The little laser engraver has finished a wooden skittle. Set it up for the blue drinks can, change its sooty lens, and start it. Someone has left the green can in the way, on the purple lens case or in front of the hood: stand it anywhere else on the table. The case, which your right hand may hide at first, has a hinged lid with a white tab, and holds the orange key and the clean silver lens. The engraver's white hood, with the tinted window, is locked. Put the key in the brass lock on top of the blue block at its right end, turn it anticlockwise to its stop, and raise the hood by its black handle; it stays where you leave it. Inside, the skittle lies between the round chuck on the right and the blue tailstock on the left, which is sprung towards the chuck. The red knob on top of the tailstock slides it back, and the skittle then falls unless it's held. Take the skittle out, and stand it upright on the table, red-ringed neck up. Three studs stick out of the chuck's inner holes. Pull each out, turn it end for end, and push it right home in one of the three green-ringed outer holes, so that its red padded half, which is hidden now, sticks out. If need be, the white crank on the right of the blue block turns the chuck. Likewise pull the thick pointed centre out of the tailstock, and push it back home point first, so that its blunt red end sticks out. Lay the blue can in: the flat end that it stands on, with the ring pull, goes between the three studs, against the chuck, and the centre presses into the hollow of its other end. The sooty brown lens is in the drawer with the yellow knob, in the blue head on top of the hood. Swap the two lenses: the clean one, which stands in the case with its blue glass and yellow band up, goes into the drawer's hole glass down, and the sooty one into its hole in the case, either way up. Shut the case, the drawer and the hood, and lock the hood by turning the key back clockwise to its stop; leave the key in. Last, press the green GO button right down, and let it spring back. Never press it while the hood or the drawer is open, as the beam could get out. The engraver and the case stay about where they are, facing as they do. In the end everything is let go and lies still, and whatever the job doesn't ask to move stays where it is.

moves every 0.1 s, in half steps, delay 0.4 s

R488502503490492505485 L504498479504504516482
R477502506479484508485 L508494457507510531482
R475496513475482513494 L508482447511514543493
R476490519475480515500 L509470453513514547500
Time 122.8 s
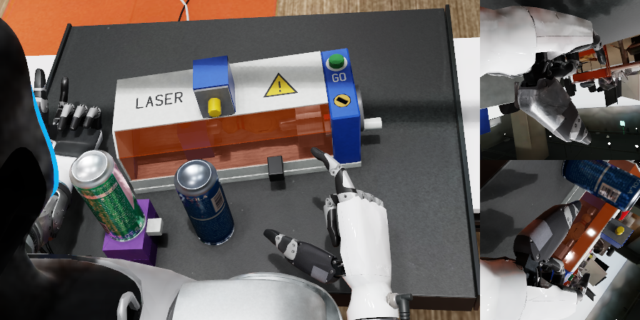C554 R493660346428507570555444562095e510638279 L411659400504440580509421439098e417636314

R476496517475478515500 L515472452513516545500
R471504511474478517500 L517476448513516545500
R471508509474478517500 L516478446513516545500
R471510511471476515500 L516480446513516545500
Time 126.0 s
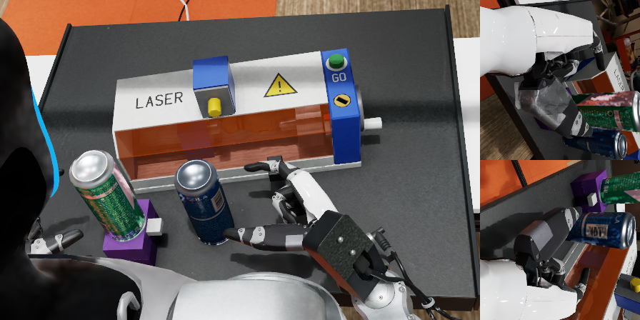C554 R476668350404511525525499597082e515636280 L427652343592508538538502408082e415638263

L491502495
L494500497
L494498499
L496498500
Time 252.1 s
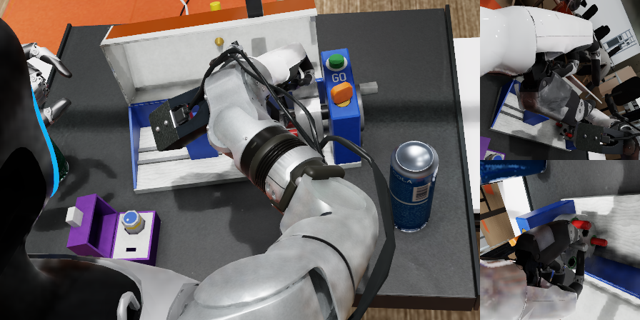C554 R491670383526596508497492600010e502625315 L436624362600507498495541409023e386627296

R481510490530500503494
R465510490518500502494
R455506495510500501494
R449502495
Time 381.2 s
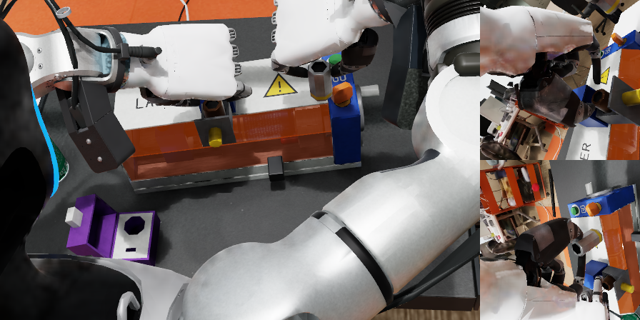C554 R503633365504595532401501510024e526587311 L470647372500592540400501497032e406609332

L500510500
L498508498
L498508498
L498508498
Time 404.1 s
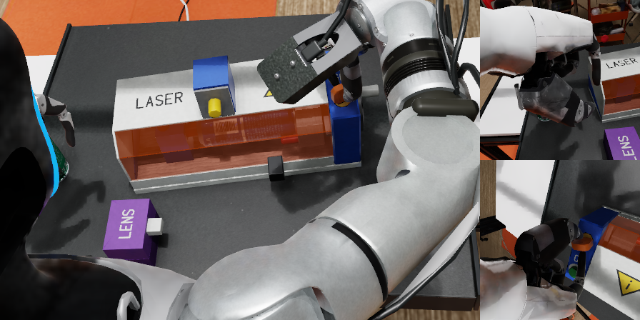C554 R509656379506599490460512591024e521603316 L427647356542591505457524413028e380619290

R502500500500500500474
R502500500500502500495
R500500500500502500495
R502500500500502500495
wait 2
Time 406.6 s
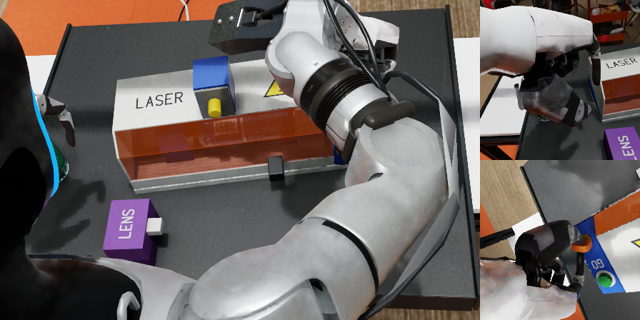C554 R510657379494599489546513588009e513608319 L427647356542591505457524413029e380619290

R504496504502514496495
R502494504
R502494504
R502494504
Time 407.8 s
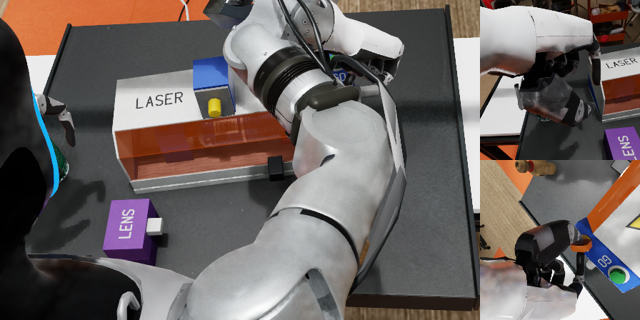C554 R510657378492599491569512572009e505608324 L427647356542591505457524413029e380619290

R502496504
R502496502
R502496502
R502498502
R502498502
R502498502
R502498502
R502498502
hold
hold
hold
hold
R502498502500500500515
R502498502500500500515
R500498502500500500510
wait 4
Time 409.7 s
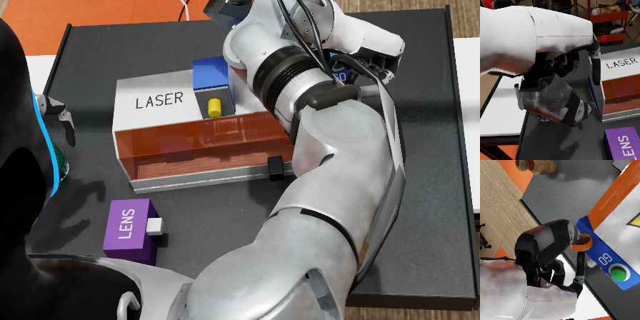C554 R510656379493599491569511572014e505607324 L427647356542591505457524413029e380619290

hold
R496478500
R496456500500498500500
R490456517508484495500
R476476525509472493500
R477506535507468493500
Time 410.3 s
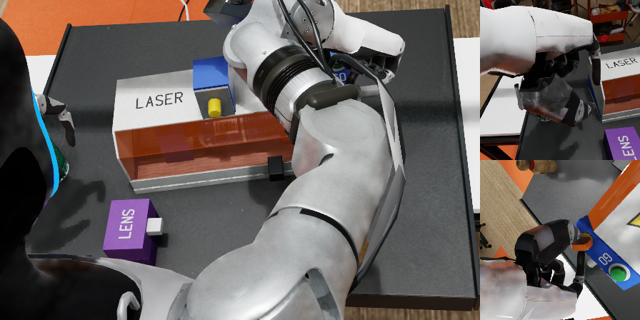C554 R510655379492599491569512572014e505606324 L427647356542591505457524413029e380619290

R488518539507474493500
R495530533502480498500
R494532523498484500500
R493536513496488502500
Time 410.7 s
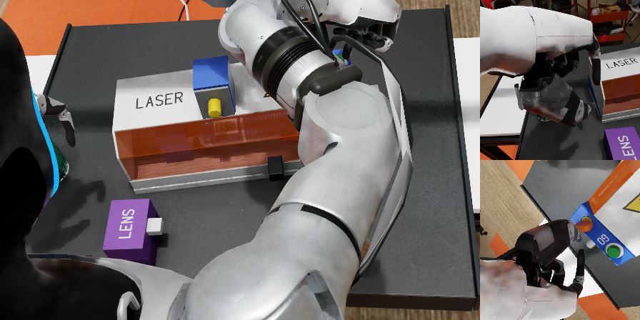C554 R510646385500600500560500580014e506604325 L427647356542591505457524413029e380619290

R490538505496490502500
R490540501494492505500
R488538497494494505500
R488538497494494505500
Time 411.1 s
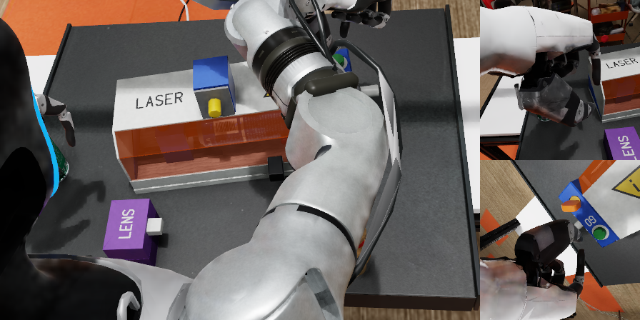C554 R511648393504600506552493585014e504605325 L427647356542591505457524413029e380619290

R488536497494494505500
R488536497492494505500
R487534491492496505500
R487528489492498505500
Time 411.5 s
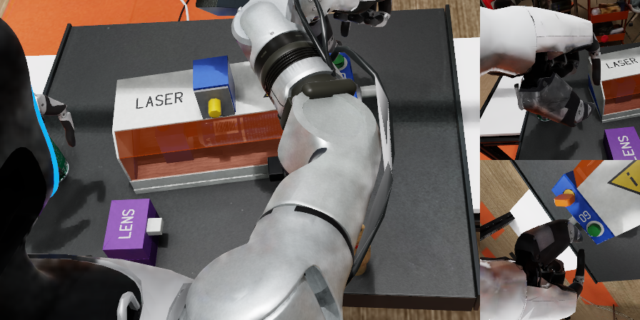C554 R511650395505600508549491587014e502606325 L427647356542591505457524413029e380619290

R483520490494496505500
R485520488492498505500
R485520488492498505500
R489522487492498505500
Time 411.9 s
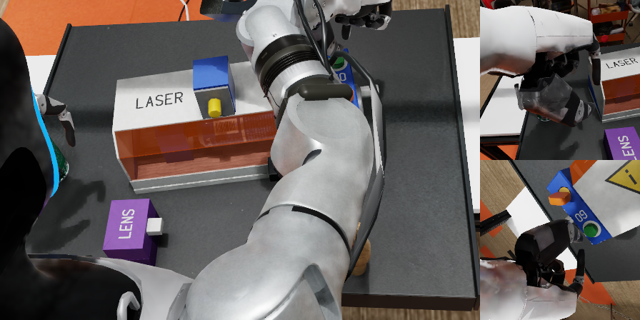C554 R511652396505600508548491587014e501607325 L427647356542591505457524413029e380619290

R491518489492498503500
R491512493
R496506496
hold
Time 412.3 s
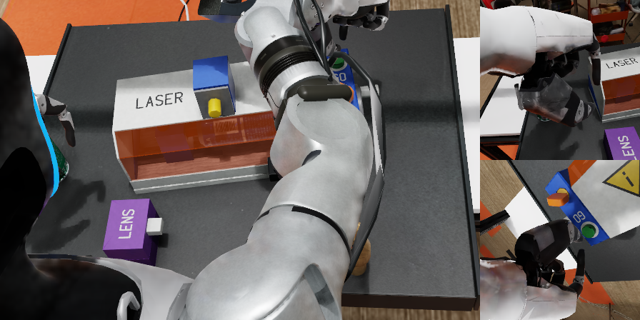C554 R511653395504600507548492588014e501607325 L427647356542591505457524413029e380619290

hold
hold
R498498502500500500483
R498498502500500500483
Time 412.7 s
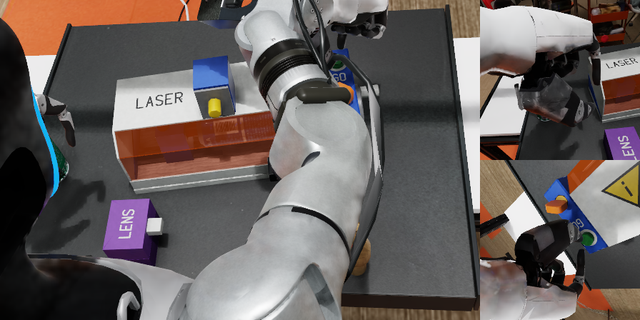C554 R510655394503600504547495588014e501607325 L427647356542591505457524413029e380619290

hold
hold
hold
hold
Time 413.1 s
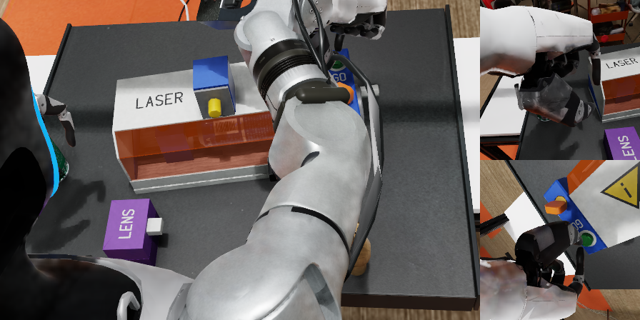C554 R509655394503600504547495588000e501607325 L427647356542591505457524413029e380619290

R500504500
R498510500
R498514500
R500518498
R502518498
R504520496
R504520496
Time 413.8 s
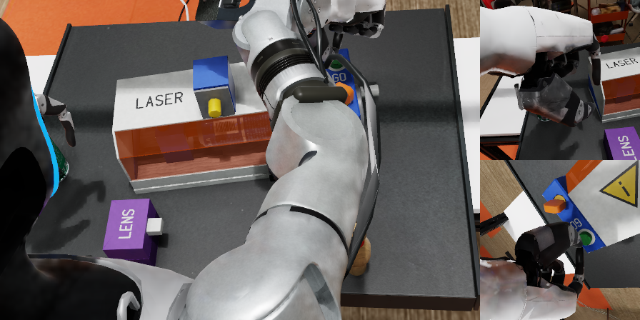C554 R509655395503600505547494588000e500607325 L427647356542591505457524413029e380619290

R504520496
R502520496
R504520496
R503518494
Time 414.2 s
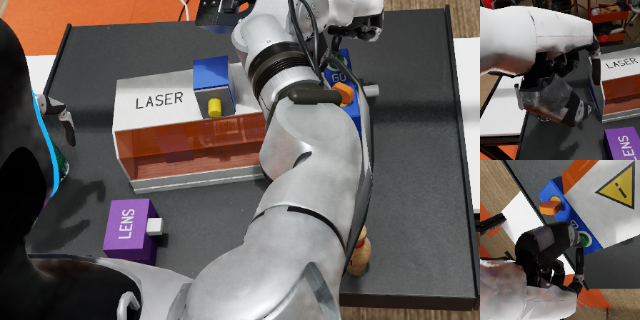C554 R509657395503600505547494588000e499608326 L427647356542591505457524413029e380619290

R501514494
R501512494
R501512494
R501512494
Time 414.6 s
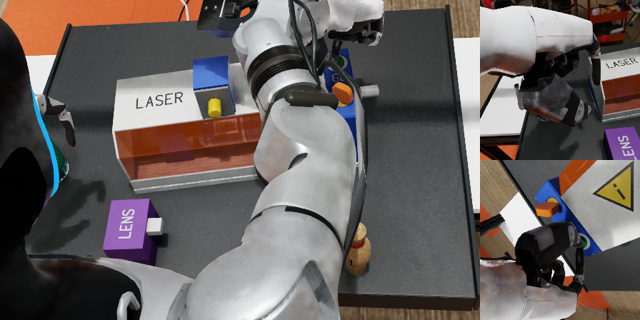C554 R509659395503600505547494588000e498608326 L427647356542591505457524413029e380619290

R501512494
R501510494
R501510494
R501510494
R501508494
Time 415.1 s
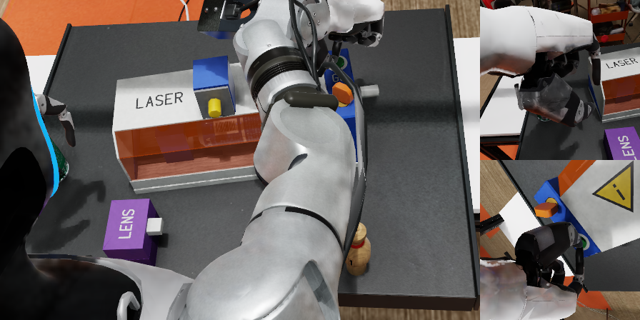C554 R509659395503600505547494588000e498608326 L427647356542591505457524413029e380619290

R501510494
R501510494
R501512494
R503516492496500502500
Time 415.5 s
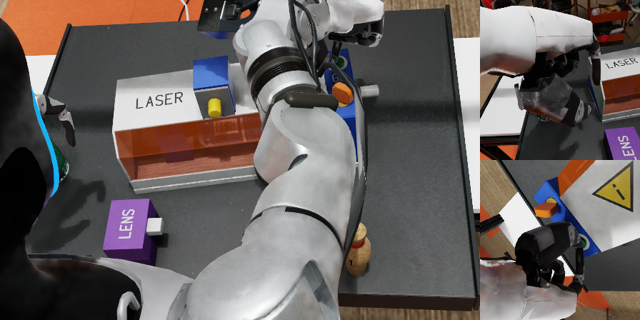C554 R509659395503600506547493588000e498609326 L427647356542591505457524413029e380619290

R503518492
R503520490
R507524489
R505526487
R500500500500500500500
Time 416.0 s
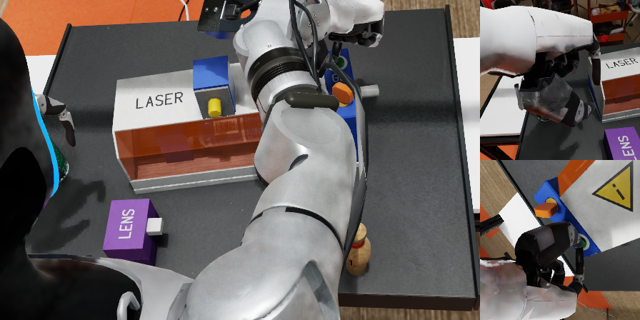C554 R509659395503600506547494588000e498609325 L427647356542591505457524413029e380619290

hold
R500504496
R500504498
R499476494500498500525
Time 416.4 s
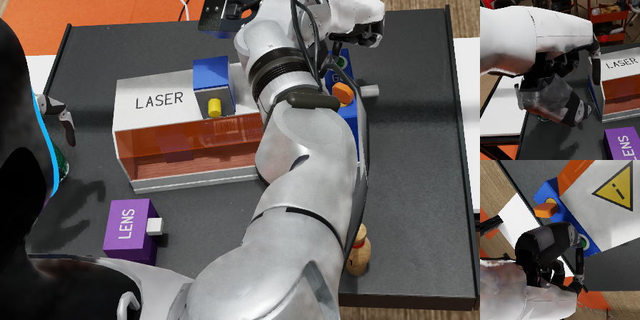C554 R509659395502600507548493588000e498609325 L427647356542591505457524413029e380619290

R501448490500496500525
R503432468506480497515
R511430449514468495505
R505430437519458494500
R488428439522452498500
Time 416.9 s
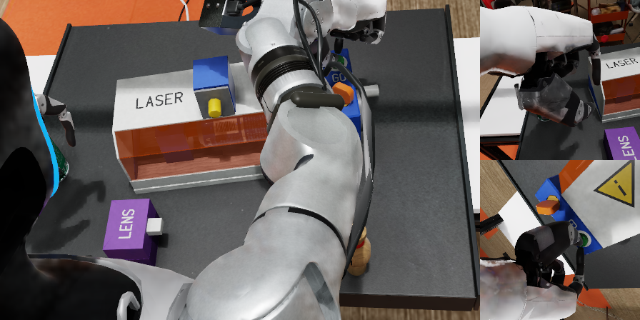C554 R509655395501600507547493588017e504608323 L427647356542591505457524413029e380619290

R490426443524452499500
R498420444526454499500
R498418446526452499500
R500416446528452499500
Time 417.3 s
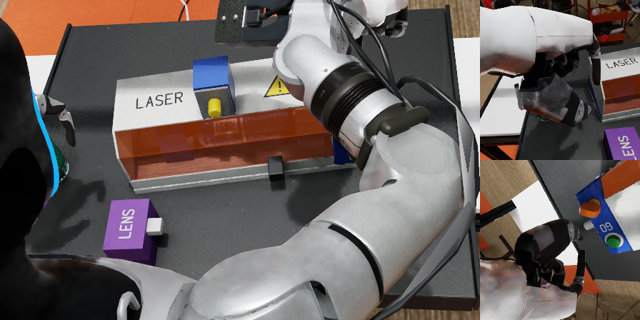C554 R515646383505599513529487595018e522607312 L427647356542591505457524413029e380619290

R491434471522468502500
R481448496517482504500
R485462514513494505500
R501478508506500501500
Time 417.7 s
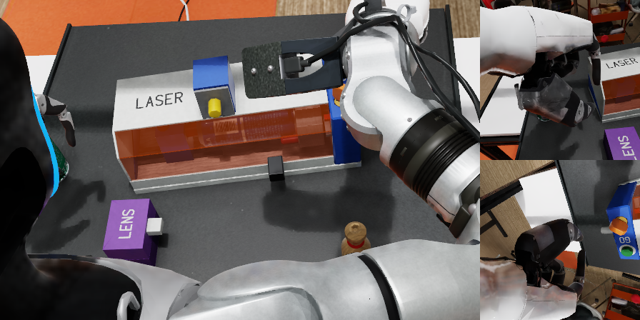C554 R519638371503597523504477597018e533603296 L427647356542591505457524413029e380619290

R507480507506502499500
R507480507506502499500
R507486505
R506492503
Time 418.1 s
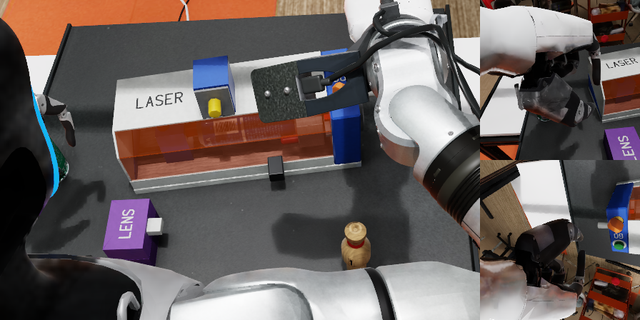C554 R516634369499596528496472596018e536600290 L427647356542591505457524413029e380619290

R506496501
R504498500
hold
hold
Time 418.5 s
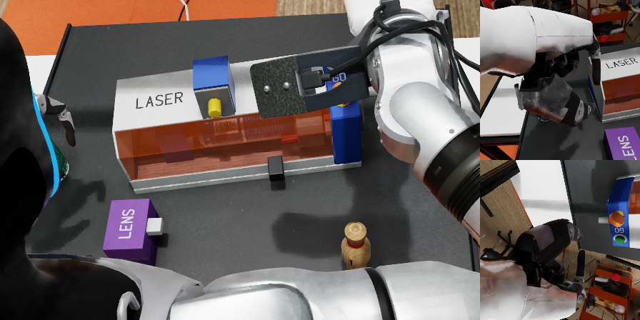C554 R516631370499595530496470595018e536600290 L427647356542591505457524413029e380619290

hold
hold
hold
hold
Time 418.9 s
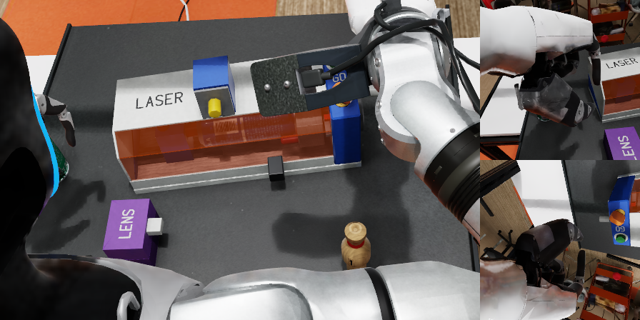C554 R516631370499595530496470595018e536599290 L427647356542591505457524413029e380619290

hold
hold
hold
hold
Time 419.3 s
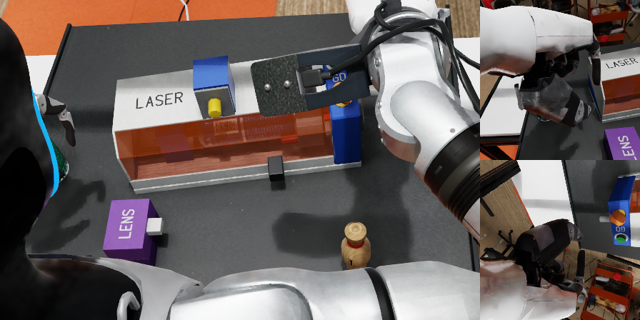C554 R517631370499595530496470595018e536599290 L427647356542591505457524413029e380619290

hold
hold
hold
hold
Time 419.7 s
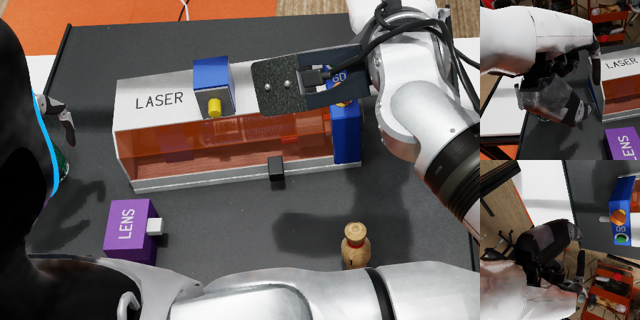C554 R517631370499595530496470595018e536599290 L427647356542591505457524413029e380619290

done
